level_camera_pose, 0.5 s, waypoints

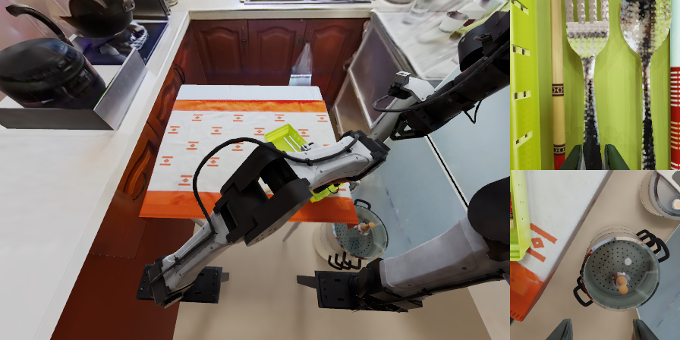R 352 348 300, -11 98 16, 85 1 53, 28. L 169 525 264, -22 92 34, 85 1 52, 11. Camera 558, -2 87 49, 100 2 0
R588587325489598516585501553028 L542631316478592534585501552011

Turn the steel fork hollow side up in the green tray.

L543636316479592534585500552000
